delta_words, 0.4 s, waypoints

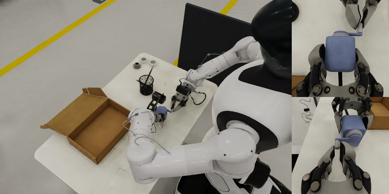R 146 1058 787, -56 26 -78, -81 0 58, 12. L 74 1058 757, 43 67 61, 82 -1 -57, 62. Camera 1126, 0 77 64, 100 0 0

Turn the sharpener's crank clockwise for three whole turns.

R left 12 up 38 away 5 tipleft 1 close 2 L left 1 close 41
